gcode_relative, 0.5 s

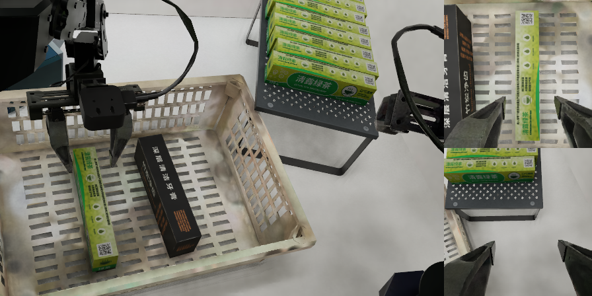R 221 -245 267, 59 -17 -79, -27 -96 0, 69. L 280 157 103, -44 -6 -90, -13 99 0, 52. Camera -118 201 713, 54 -31 -78, -18 -95 26

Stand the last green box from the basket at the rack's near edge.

T2 G91 G1 X-1.5 Y-0.4 Z-44.0 A0.0 B0.0 C0.0 S52.6
